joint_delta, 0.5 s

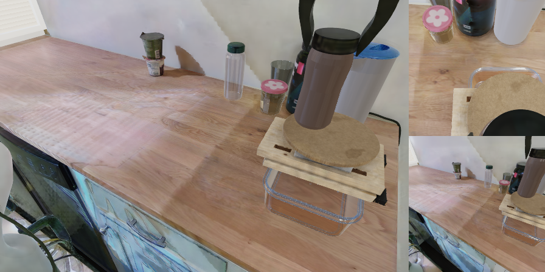R joints -39 -16 -3 -112 14 112 -2, 438 -327 345, 34 1 -94, 3 -100 0, 64. Camera 1 -349 468, 68 40 -62, 49 -87 -1

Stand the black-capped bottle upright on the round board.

R492552481503513540457478
